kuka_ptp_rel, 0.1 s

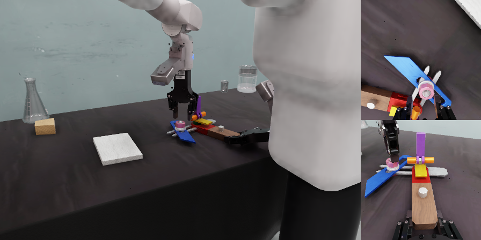R joints 18 46 -89 -114 37 -8 -61, 352 -71 13, 90 28 -34, 30 -96 0, 42. L joints -94 10 116 -66 74 -68 -1, 463 36 60, 2 -2 -100, 78 63 0, 40. Camera -321 454 366, 83 -44 -34, -46 -89 0

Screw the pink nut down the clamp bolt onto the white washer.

R: GRIP(0.0)
L: PTP_REL {A1 -2.05, A2 -0.81, A3 3.82, A4 -0.33, A5 -12.94, A6 5.37, A7 -7.39}
L: GRIP(41.1)
